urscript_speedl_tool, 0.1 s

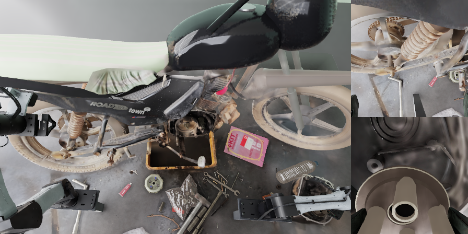R 834 1207 112, -5 100 -1, 69 3 -72, 76. L -442 619 311, 3 88 48, 100 -1 -6, 98. Camera 1325, 2 88 48, 100 -2 0

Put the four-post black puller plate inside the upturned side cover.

speedl(in_tool([-0.003, -0.004, 0.164, 0.03, -0.01, 0.00]), a=5) # right
rq_move(165) # right
speedl(in_tool([0.000, 0.000, 0.000, 0.00, 0.00, 0.00]), a=5) # left
rq_move(0) # left
